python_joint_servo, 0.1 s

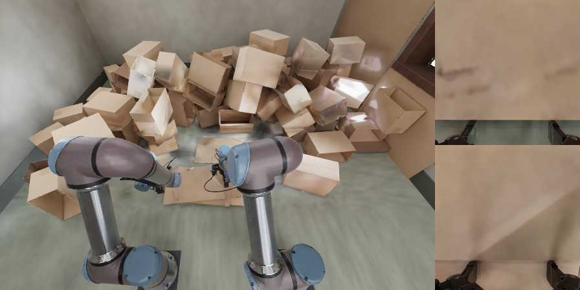R joints 104 -54 114 -150 -90 100, 500 -20 13, 0 0 -100, 100 8 0, 87. L joints 86 -60 128 -159 -90 -97, 467 382 12, 1 0 -100, -100 -7 -1, 88. Camera -100 6 1046, 66 2 -75, -1 -100 -3
right.servo_j([1.808, -0.937, 1.984, -2.618, -1.563, 1.742])
right.gripper.move(0.087)
left.servo_j([1.506, -1.039, 2.240, -2.774, -1.576, -1.699])
left.gripper.move(0.088)

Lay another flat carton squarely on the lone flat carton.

right.servo_j([1.817, -0.934, 1.977, -2.615, -1.563, 1.751])
left.servo_j([1.495, -1.037, 2.241, -2.775, -1.576, -1.711])
